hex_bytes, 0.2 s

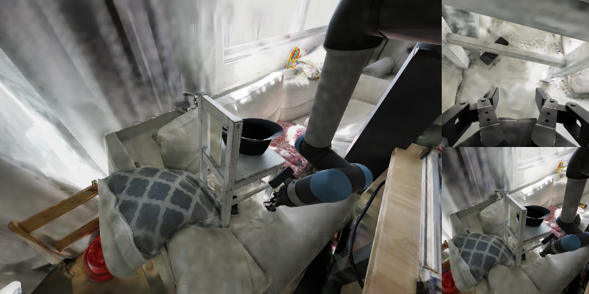R 166 598 327, -29 88 37, 78 -1 62, 51. Camera 822, -4 68 73, 100 6 0

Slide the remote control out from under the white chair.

79D6F29C77F4925831669
